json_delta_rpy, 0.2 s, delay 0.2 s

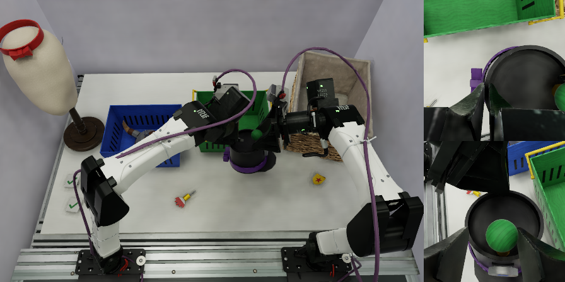R 275 -123 261, 12 93 -35, 96 -20 -22, 52. L 299 -52 228, 60 -25 -76, -18 -97 18, 5. Camera -162 3 941, 53 0 -85, -1 -100 0

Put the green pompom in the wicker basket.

{"right": {"position": {"x": -0.3, "y": 0.0, "z": -0.1}, "rotation": {"roll": -0.1, "pitch": -0.1, "yaw": 0.1}}, "left": {"position": {"x": -0.3, "y": 1.0, "z": -1.9}, "rotation": {"roll": 0.4, "pitch": 0.2, "yaw": 0.0}, "grip": 0.00}}
